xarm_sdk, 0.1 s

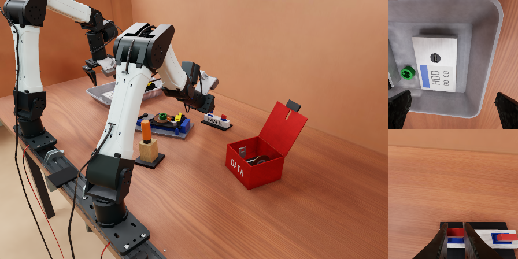R 534 -41 68, 83 10 -55, 12 -99 -1, 17. L 334 366 118, 9 4 -99, -100 0 -9, 86. Camera -183 -695 521, 60 62 -50, 72 -70 0
right.set_servo_cartesian([534.4, -41.1, 67.8, -179.3, -56.3, 6.1])
right.set_gripper_position(162)
left.set_servo_cartesian([333.6, 366.2, 117.9, -174.6, 2.5, -89.8])
left.set_gripper_position(805)

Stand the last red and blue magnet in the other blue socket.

right.set_servo_cartesian([531.8, -42.4, 49.0, -180.7, -54.6, 7.3])
right.set_gripper_position(0)
left.set_servo_cartesian([333.4, 366.1, 117.8, -174.7, 2.5, -89.7])
left.set_gripper_position(811)
